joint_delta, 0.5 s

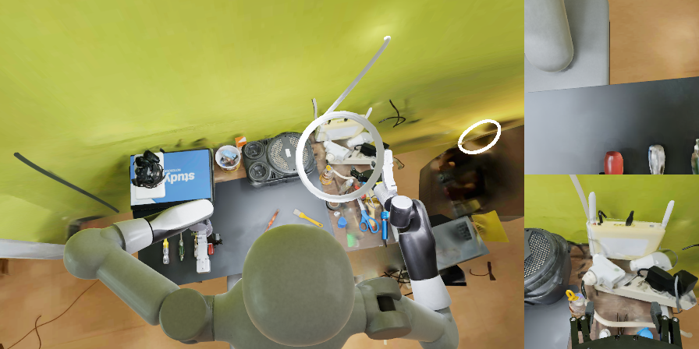R joints -18 44 15 -119 51 46 -4, 458 -332 212, 81 14 -57, 16 -99 -2, 69. L joints -85 54 128 -106 26 -28 -52, 241 247 37, -23 -1 -97, -6 100 1, 20. Camera 33 40 1360, 34 0 -94, -6 -100 -2

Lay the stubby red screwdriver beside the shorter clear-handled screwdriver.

L521485500523514506520480
